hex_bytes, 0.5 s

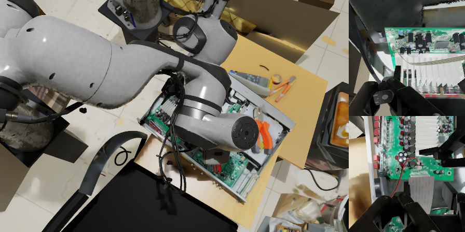R 62 873 208, -24 94 25, 69 -1 72, 52. L -9 928 284, -47 74 -48, 72 0 -70, 77. Camera 959, 0 96 28, 100 0 0

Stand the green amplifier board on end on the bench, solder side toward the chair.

8037EF7B18008008006B0800800800800800800960
